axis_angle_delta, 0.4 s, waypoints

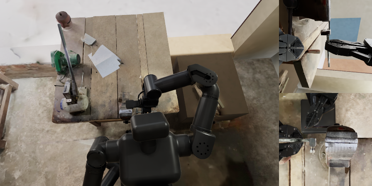R 245 -2 155, 0 12 -99, 100 -1 0, 8. L 187 17 78, 87 -50 -5, -50 -87 1, 0. Camera -18 35 1260, 34 -2 -94, -7 -100 -1

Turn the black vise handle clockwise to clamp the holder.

right position: 0.1 0.0 0.0; rotation: 0.11 -0.98 0.18 0.1; gripper: 0.0
left position: 0.7 5.7 -8.9; rotation: 0.49 -0.35 -0.80 0.7
